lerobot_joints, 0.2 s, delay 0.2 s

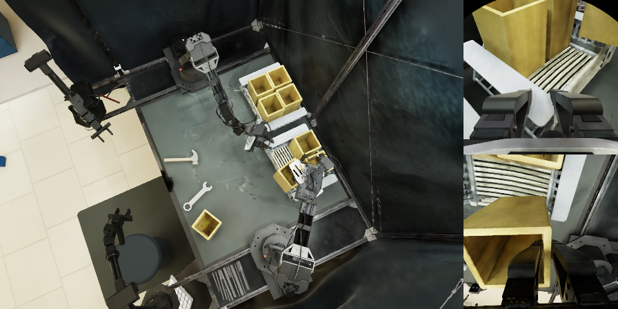R joints -40 -16 20 -1 87 39, 173 -261 217, -1 0 -100, 21 -98 -1, 7. L joints 5 21 24 111 36 -131, 175 -49 98, 61 -66 -44, -73 -68 0, 20. Camera -143 -323 1426, 10 22 -97, 91 -41 0
{"right_j1.pos": -40.3, "right_j2.pos": -16.2, "right_j3.pos": 19.7, "right_j4.pos": -1.1, "right_j5.pos": 86.7, "right_j6.pos": 39.3, "right_grip.pos": 13, "left_j1.pos": 5.2, "left_j2.pos": 21.3, "left_j3.pos": 23.7, "left_j4.pos": 111.0, "left_j5.pos": 36.3, "left_j6.pos": -131.1, "left_grip.pos": 37}

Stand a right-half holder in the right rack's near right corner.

{"right_j1.pos": -43.4, "right_j2.pos": -14.2, "right_j3.pos": 18.8, "right_j4.pos": -1.4, "right_j5.pos": 85.4, "right_j6.pos": 43.1, "right_grip.pos": 0, "left_j1.pos": 5.3, "left_j2.pos": 22.2, "left_j3.pos": 24.2, "left_j4.pos": 110.3, "left_j5.pos": 35.7, "left_j6.pos": -131.1, "left_grip.pos": 36}
